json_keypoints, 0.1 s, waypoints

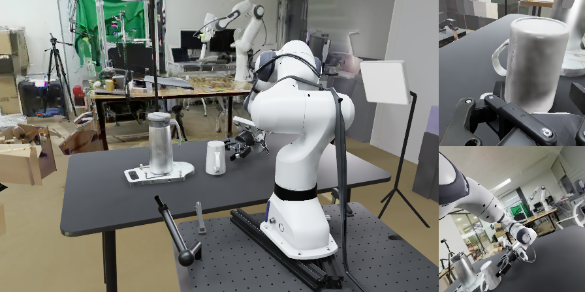R 534 68 58, -47 83 -30, 87 50 1, 88. Camera -774 403 587, 91 -22 -34, -23 -97 2
{"arm": {"points": [590.2, -31.0, 93.8, 486.7, 41.5, 57.1, 580.4, 95.3, 58.2]}}

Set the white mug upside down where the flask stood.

{"arm": {"points": [606.1, -55.6, 115.5, 501.2, 18.4, 86.7, 594.5, 72.2, 86.8]}}
